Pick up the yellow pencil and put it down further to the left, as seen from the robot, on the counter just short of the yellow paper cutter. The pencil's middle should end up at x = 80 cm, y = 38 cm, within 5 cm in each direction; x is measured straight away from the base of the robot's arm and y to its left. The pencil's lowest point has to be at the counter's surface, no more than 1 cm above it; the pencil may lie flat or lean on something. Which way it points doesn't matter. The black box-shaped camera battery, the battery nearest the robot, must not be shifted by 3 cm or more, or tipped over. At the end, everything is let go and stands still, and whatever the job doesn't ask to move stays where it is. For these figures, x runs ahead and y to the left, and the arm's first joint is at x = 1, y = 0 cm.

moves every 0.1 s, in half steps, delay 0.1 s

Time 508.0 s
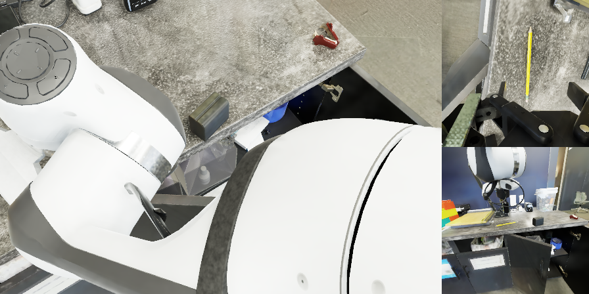C563 R443643322476593527435464567088e555550244

hold
hold
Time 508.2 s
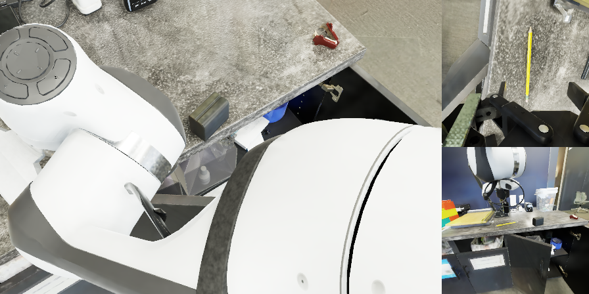C563 R443643322476593527435464567088e555550244

done
